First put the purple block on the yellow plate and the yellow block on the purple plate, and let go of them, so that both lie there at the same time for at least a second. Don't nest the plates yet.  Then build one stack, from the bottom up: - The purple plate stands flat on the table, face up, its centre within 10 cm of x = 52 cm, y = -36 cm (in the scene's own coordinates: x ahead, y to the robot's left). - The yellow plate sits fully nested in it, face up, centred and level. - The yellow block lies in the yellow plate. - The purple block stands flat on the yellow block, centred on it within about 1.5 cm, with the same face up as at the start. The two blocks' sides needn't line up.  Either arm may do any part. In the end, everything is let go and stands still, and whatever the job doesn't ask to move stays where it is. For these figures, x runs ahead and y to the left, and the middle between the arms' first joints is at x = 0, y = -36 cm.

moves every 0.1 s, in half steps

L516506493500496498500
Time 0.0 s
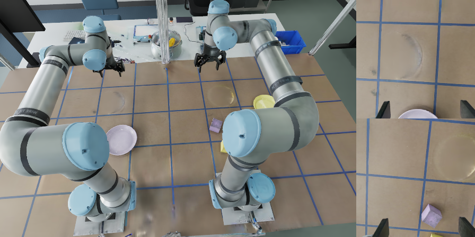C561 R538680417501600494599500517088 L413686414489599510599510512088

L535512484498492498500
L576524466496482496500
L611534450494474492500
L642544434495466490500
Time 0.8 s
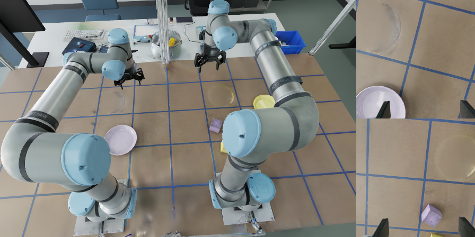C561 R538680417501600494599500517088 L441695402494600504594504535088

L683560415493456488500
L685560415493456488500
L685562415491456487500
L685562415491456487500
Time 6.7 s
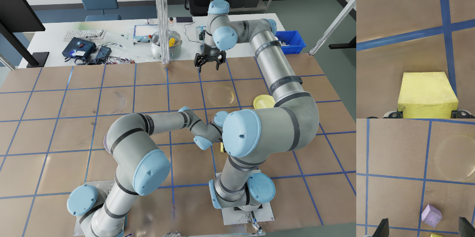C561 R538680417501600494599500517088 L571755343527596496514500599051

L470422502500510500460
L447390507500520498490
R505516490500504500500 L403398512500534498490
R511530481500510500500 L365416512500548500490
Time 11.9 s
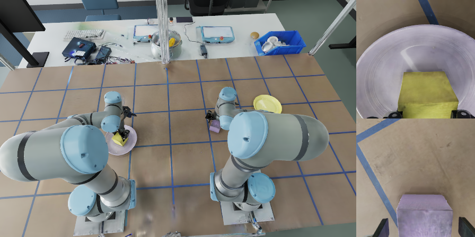C561 R558756379500600500592500462088 L414754355488596475590500456051

R500504498
hold
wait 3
R500500500500500500460 L500500500500500500537
R500500500500500500460 L500500500500500500537
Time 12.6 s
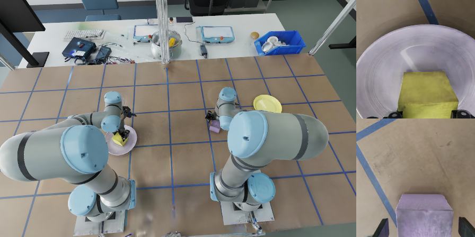C561 R558756379500600500592500462088 L414754355488596475590500456051

R500500500500500500460 L500480500500500500537
L500460500500500500537
R500498500500500500460 L492422504500500494535
R500498500500500500460 L485388509501498488520
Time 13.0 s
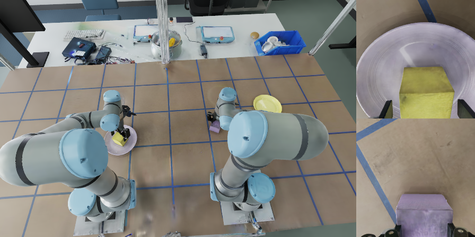C561 R558756379500600500592500462051 L413750355489596475590499456085

R502480502500500500460 L461398522500496470505
R504460502500500500460 L440416533499494454500
R527424514500496500460 L417464543498492436500
R551394525500492500490 L401504552499490424500
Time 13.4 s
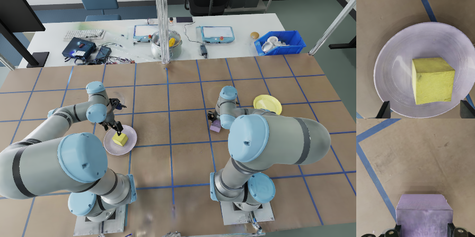C561 R559752379500600499593500462051 L407740358506596474589483458087

R594400542502486500490 L395532556499488420500
R631414556502480500490 L392550558499488418500
R660442568502476500490 L409546549500490430500
R678464577502474500490 L423540542499492444500
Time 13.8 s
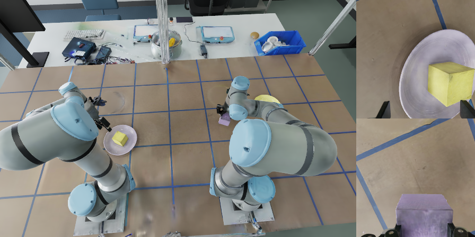C561 R573742385500600500595500469051 L395745365537589473581455462087

R690480581500474500490 L444530529500494460500
R694490582500472500490 L461522522500496472500
R698494582500472500490 L475514515501496482500
R698496582500472500490 L483510509501498488500
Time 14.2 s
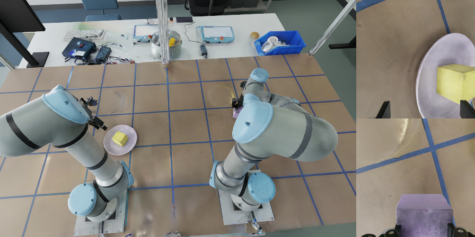C561 R596740395500600500598500480051 L390748367550583474574444464087

R700498582500472500490 L490504505500498492500
R699500584500472500490 L494502504
R699502584500472500490 L496500504
R699502584500472500490
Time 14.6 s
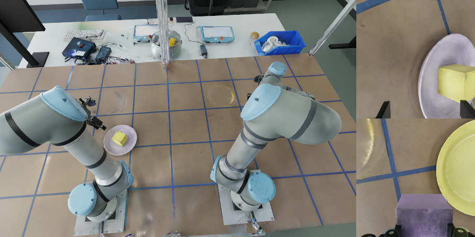C561 R619740405500600500600500492051 L389748368552581474573442464087

R688508577502474500490
R676512573502474500490
R641518558502480500490
R610522545500484500490
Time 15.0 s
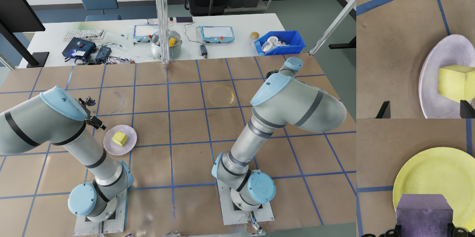C561 R640742413500600500600500503051 L388748368552581475573442464087

R574522530500490500490
R549522521500494500490
R529518512
R517514509
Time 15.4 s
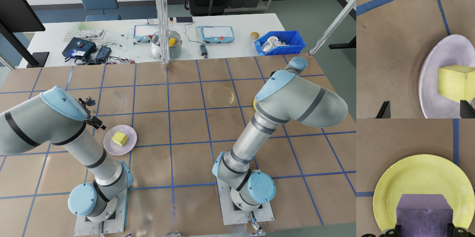C561 R647744416500600500600500506051 L388748368552581475573442464087

R510508505
R506506504
R504502502
R504500502
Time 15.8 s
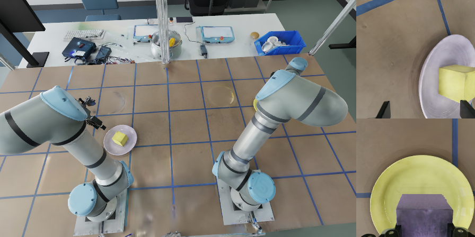C561 R648745416500600500600500506051 L388748368552581475573442464087

hold
hold
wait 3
R500516498
R502534494
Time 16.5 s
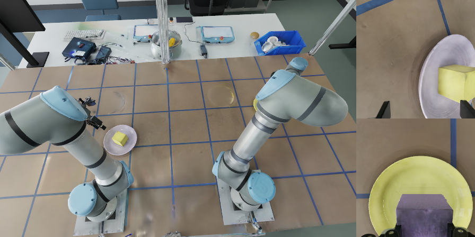C561 R648745417500600500600500506051 L388748368552581475573442464087

R502548494
R500558492
R500552494
R498542496
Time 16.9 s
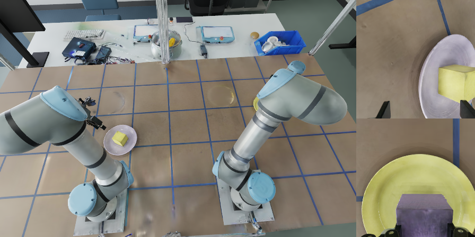C561 R649751416500600501600500506051 L388748368552581475573442464087

R498532496
R498522496
R498516496
R498510496
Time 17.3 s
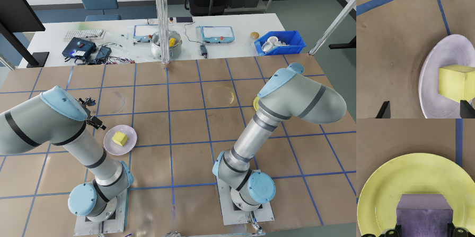C561 R649754416500600501600500506051 L388748368552581475573442464087

R498506498
R498504498
R496504498
R498502498
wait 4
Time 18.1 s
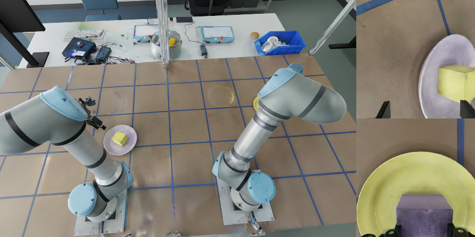C561 R649755416500600500600500506051 L388748368552581475573442464087

R500500500500500500537 L500500500500500500460
R500500500500500500537 L500500500500500500460
R500478500500500500537 L500500500500500500460
R500458500500500500537
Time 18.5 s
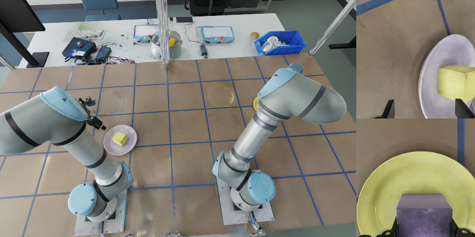C561 R648754416499600500600501506065 L388748368552581474573442464070

R508418500500500506530 L500500500500500500460
R518380505499500512515 L500500500500500500460
R546394505498500534500 L500500500500500500470
R568416506497500552500 L500500500500500500472
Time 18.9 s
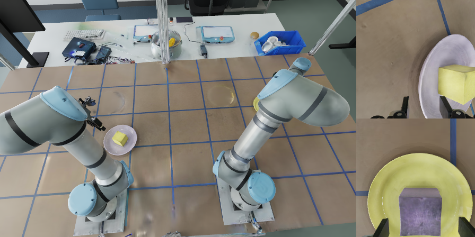C561 R650744416493600499600507506087 L388748368552581474573442464036

R592466507496500572500 L508512496500500500477
R610510506495500584500 L516524493500500500489
R616540507497500590500 L523534487
R620556507497500592500 L529542486
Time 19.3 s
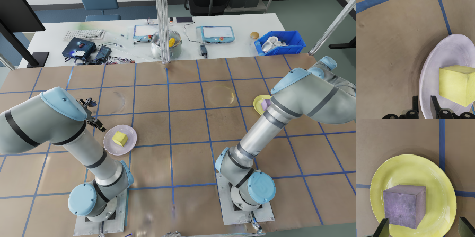C561 R662743417462592496592539506087 L390750368552581475573442464019

R604554506497502578500 L529544486
R586546505498502566500 L529544486
R562534504499502548500 L525538487
R544524503498502534500 L521530489
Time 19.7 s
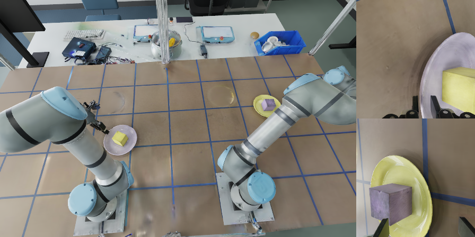C561 R673749417436577495577564505087 L393755366552581475573442464019

R530516502499500522500 L517522491
R520510501499500514500 L512516495
R514506501500500508500 L508510496
R508504500 L506508498
